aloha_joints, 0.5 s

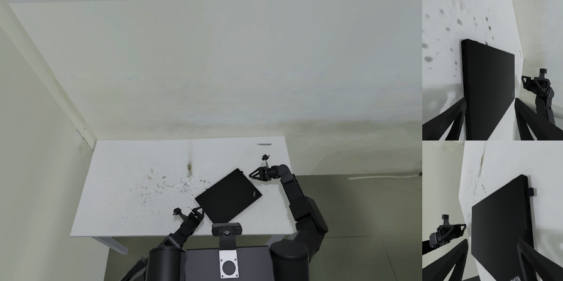R joints -34 32 33 -61 -106 19 77, 486 -186 80, 4 91 -41, 26 -40 -88, 60. L joints -8 -33 -35 125 104 34 8, 308 102 68, 77 -47 -42, 24 -40 88, 61. Camera -99 44 1322, 56 -1 -83, -3 -100 -1
[-0.140, -0.584, -0.610, 2.184, 1.814, 0.595, 0.141, 0.61, -0.589, 0.567, 0.569, -1.058, -1.842, 0.337, 1.336, 0.60]

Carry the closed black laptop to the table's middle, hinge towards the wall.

[-0.163, -0.540, -0.607, 2.194, 1.798, 0.604, 0.192, 0.60, -0.645, 0.544, 0.640, -0.980, -1.857, 0.384, 1.363, 0.60]
